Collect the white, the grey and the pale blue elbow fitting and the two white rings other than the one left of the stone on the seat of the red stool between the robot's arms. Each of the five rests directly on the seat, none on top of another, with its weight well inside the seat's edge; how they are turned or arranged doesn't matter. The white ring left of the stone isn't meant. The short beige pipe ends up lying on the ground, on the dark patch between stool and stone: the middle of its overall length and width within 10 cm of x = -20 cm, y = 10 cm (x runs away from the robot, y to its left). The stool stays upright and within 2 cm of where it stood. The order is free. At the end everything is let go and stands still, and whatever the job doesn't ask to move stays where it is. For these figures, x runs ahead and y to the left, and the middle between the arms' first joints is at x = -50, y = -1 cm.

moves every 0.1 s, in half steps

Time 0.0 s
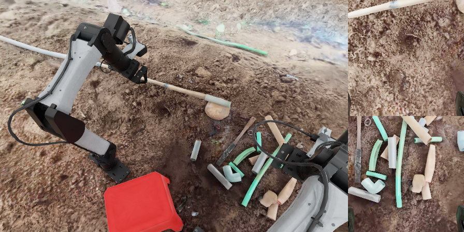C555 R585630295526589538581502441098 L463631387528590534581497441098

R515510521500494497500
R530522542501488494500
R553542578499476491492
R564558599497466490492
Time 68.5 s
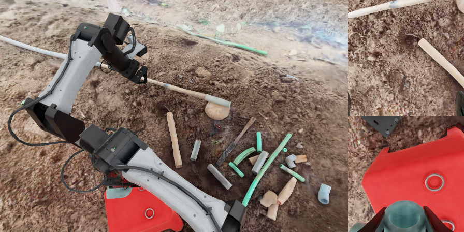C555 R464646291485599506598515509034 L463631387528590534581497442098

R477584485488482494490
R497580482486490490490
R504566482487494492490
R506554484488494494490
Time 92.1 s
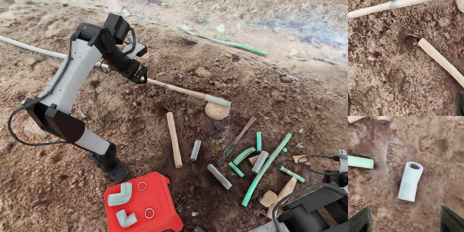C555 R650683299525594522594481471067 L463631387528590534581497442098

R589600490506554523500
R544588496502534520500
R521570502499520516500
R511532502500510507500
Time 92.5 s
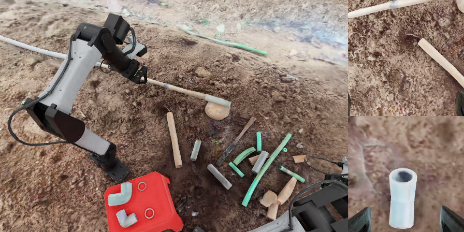C555 R656698299517597518590492456067 L463631387528590534581497442098

R516508501501508502500
R513500498
R513500498
R509504496
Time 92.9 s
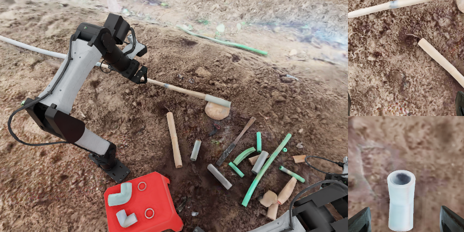C555 R656697300518597519589492455067 L463631387528590534581497442098

R509506496
R509504496
R509504496
R509504496
R510504497
R510504497
R508506497
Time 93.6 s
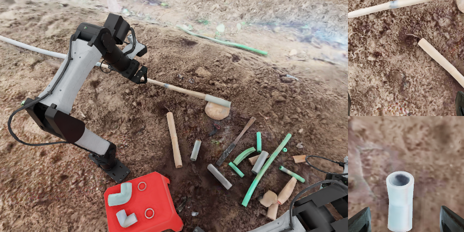C555 R657697300518597519589492454067 L463631387528590534581497442098

R507506495
R505508497
R506506498
R506508498
R505508497
R505506497
R505506497
R506506498
R506506498
R504524495498504504500
R503542493496506508500
R501556492497506512500
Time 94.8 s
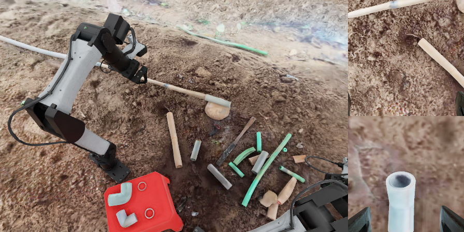C555 R656700300516597518588494454067 L463631387528590534581497442098

R500560490495508513500
R499552491495506511500
R500542490496506508500
R501532492496504505500
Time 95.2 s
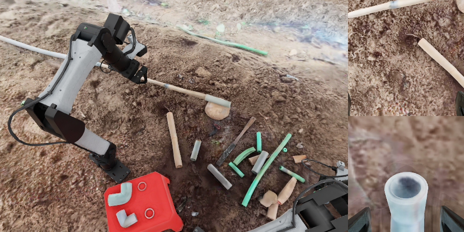C555 R655708299510598515588499452067 L463631387528590534581497442098

R501528492498504504500
R504524492
R504522492498502504500
R501522492
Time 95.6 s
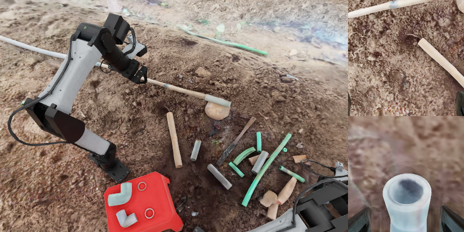C555 R655710299509598515588500452067 L463631387528590534581497442098

R503518493
R504510492
R505506494
R505506494
R505506494
R505506494
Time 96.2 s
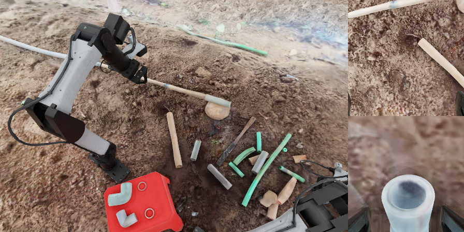C555 R654711299508599515588500452067 L463631387528590534581497442098

R505506494
R505506494
R505506494
R505506494
R505506494
R505506494
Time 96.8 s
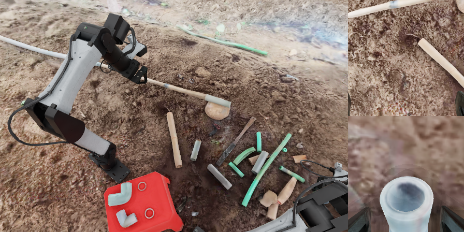C555 R655712299508599515588500452067 L463631387528590534581497442098

R504504492
R504504492
R504502492
R504502495
R504502495
R504502495
R504504495
R503504493
R503504493
R503504493
R501504494
R503504493500502500460
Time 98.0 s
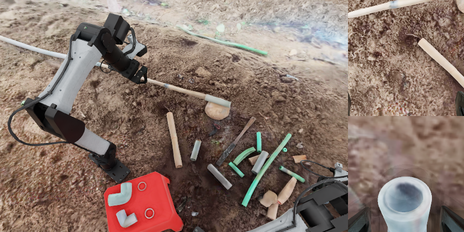C555 R655712299508599515588500452056 L463631387528590534581497442098

R501504494500502500460
R500504493498502501460
R498504494498502501468
R500504493498502501469
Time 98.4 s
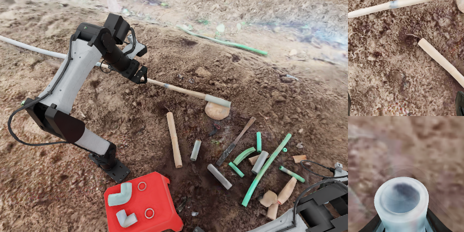C555 R655712299508599515588500452033 L463631387528590534581497442098

R500504493498502501469
R507476495501502494490
R513448498503502490490
R518416502506502484490
R525386504510502476490
R531356505512502469490
R529344506512502469490
R520368503511502475490
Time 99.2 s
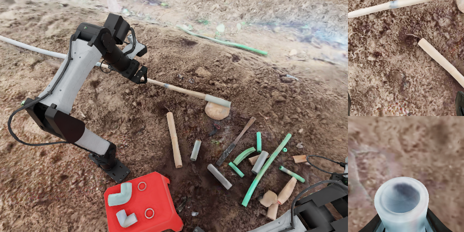C555 R658697300518596519587493452033 L463631387528590534581497442098

R514398500509502479490
R508450497505502489490
R502488496500502497490
R501494494
